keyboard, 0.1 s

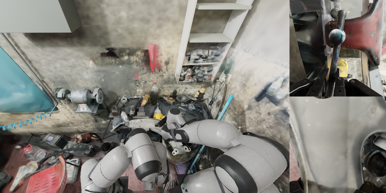R 192 963 396, 2 100 -7, 75 3 66, 85. L 17 1041 391, 2 7 100, 4 -100 7, 16. Camera 1088, -2 74 67, 100 2 0

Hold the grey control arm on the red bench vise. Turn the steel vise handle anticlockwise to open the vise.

R> x3 L> a5 r8 i1 q1 l9 x16
